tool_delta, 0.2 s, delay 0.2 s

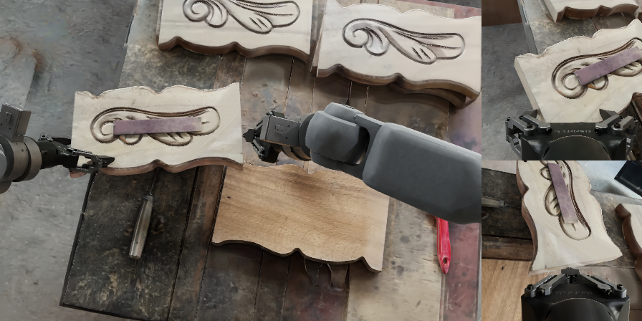R 9 1100 407, -47 82 32, 19 -26 95, 0. L -288 1111 383, 42 83 36, 87 -25 -44, 102. Camera 1183, 0 95 31, 100 0 0

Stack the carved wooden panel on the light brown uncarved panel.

R482468457507502497500 L504588509491501506500
